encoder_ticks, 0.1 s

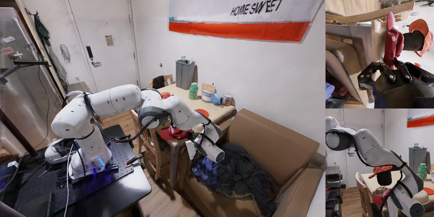R joints -30 72 2 -73 60 99 -65, 626 -84 53, 16 91 -39, -6 40 91, 41. Camera 68 -603 819, 44 70 -57, 85 -53 0
1705,2866,2074,1217,2728,3178,1313,41

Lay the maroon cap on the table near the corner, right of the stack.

1706,2862,2072,1209,2730,3183,1305,69
